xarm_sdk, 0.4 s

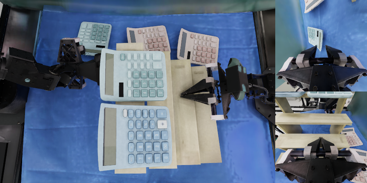R -17 -116 129, -2 92 -40, 100 3 1, 0. L 124 212 78, 61 -10 -78, -79 -1 -62, 36. Camera -142 5 680, 24 4 -97, 1 -100 -4
right.set_servo_cartesian([-17.2, -115.7, 129.2, 178.6, -66.3, 93.0])
right.set_gripper_position(0)
left.set_servo_cartesian([123.7, 212.1, 78.1, -141.8, -4.7, -93.0])
left.set_gripper_position(437)

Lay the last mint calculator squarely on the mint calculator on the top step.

right.set_servo_cartesian([-18.8, -118.1, 124.7, 178.8, -65.2, 93.0])
left.set_servo_cartesian([136.1, 214.3, 62.7, -140.6, -0.6, -95.2])
left.set_gripper_position(444)
